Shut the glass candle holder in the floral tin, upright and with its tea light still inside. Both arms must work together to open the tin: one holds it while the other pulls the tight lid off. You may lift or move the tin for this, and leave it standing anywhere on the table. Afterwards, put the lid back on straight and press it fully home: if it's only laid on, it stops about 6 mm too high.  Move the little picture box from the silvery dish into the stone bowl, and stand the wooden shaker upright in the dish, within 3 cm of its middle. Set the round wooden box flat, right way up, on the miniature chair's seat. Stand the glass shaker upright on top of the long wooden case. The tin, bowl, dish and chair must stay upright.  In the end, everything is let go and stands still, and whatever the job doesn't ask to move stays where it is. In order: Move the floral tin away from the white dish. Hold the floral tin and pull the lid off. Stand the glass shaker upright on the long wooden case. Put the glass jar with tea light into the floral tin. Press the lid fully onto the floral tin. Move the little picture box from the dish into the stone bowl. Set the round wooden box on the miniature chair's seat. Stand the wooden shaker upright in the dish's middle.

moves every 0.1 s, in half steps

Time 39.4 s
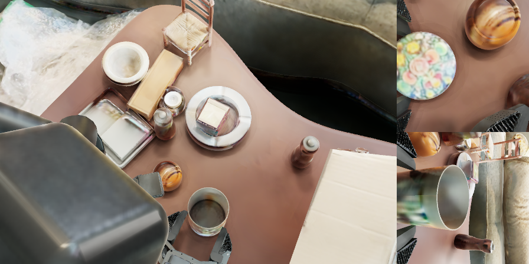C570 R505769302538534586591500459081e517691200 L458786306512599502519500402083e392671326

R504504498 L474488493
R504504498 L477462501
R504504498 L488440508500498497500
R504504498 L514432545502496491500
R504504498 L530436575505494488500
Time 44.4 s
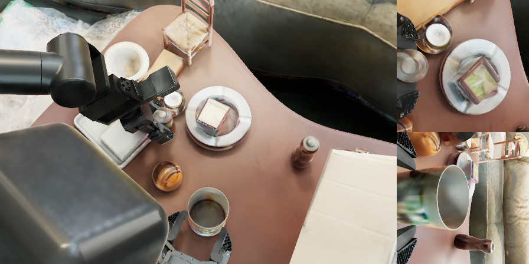C570 R505769302538534586591500459081e517691200 L482769355540590515535499406042e391663333

R504504498 L499502499500500500485
R504504498 L499500499500500500485
R504504498
R504504498
R504504498
R504504498
R504504498
R504504498
R504504498
R504504498
R504504498 L500478500
R504504498 L500456500
R504504498 L506434505
R504504498 L509422511
R504504498 L508418515
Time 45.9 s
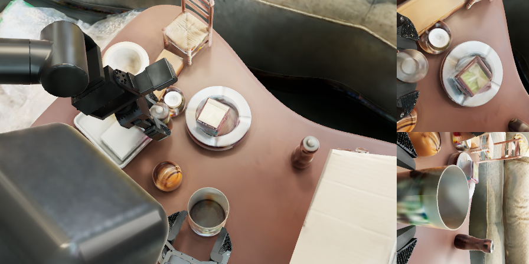C570 R505769302538534586591500459081e517691200 L481758354539591514535499406042e387658335

R504504498 L508418521501496499490
R504504498 L509444550501492499490
R504504498 L508470572501492499490
R504504498 L503486578503490500490
R504504498 L509494575501490499490e520506504
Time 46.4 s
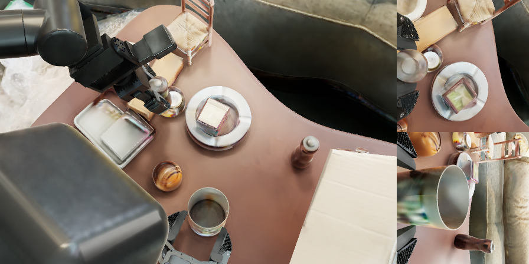C570 R505769302538534586591500459081e517691200 L481749367538591517541499409042e388654337

R504504498 L509502575501492499490e526510504
R504504498 L506506575501492499490
R504504498 L505508566501492499490
R504504498 L508504563501492499490
R504504498 L507504555501494499490
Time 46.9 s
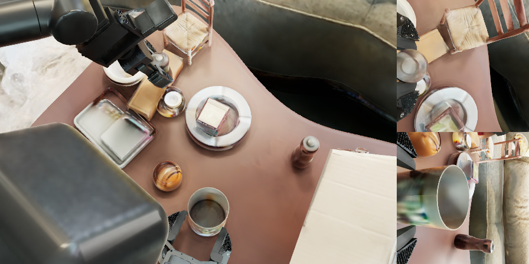C570 R505769302538534586591500459081e517691200 L481752382537591519547500412042e394655339

R504504498 L508502545
R504504498 L506500532501498499490
R504504498 L507500525501496499490
R504504498 L508500524
R504504498 L508498521
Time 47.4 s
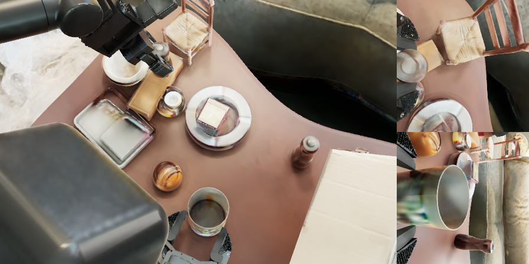C570 R505769302538534586591500459081e517691200 L481753389536591520550500413042e398655340

R504504498 L508496521
R504504498 L507496519500498497490
R504504498 L508498518
R504504498 L507498517
R504504498 L508496512
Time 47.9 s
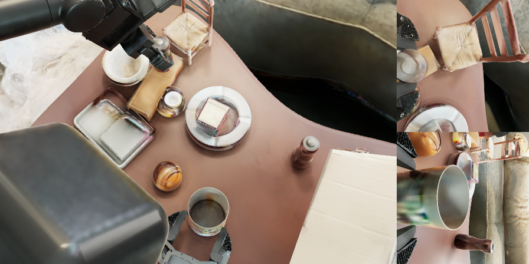C570 R505769302538534586591500459081e517691200 L481754393537591521551499414042e400655340

R504504498 L507494507
R504504498 L507494504
R504504498 L509494502
R504504498 L509494502
R504504498 L509494502
R504504498 L506496502
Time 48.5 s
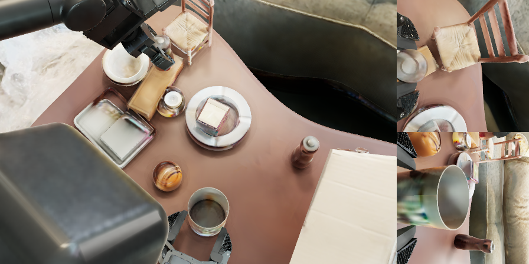C570 R505769302538534586591500459081e517691200 L481754394537591521550499414042e400655341

R504504498
R504504498
R504504498
R504504498
R504504498 L501510501
R504504498 L503516500
R504504498 L503520497
R504504498 L501522496
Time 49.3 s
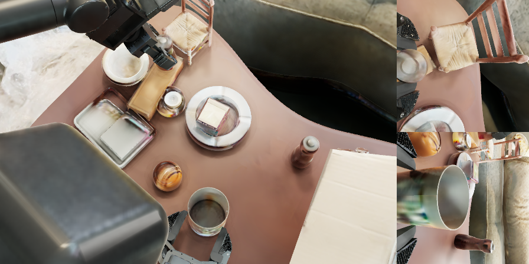C570 R505769302538534586591500459081e517691200 L483755395538590521551499414042e402656340

R504504498 L500514497
R504504498 L498514496
R504504498 L498516496
R504504498 L498520496
R504504498 L497516495
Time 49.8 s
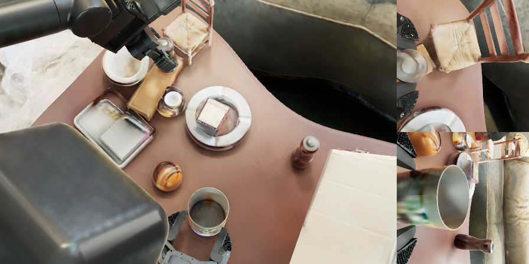C570 R505769302538534586591500459081e517691200 L483758395538590521550499414042e403657340

R504504498 L497508497
R504504498 L497504497
R504504498 L497504497500498503518
R504504498 L498502496500498503518
R504504498 L501502496499500501515
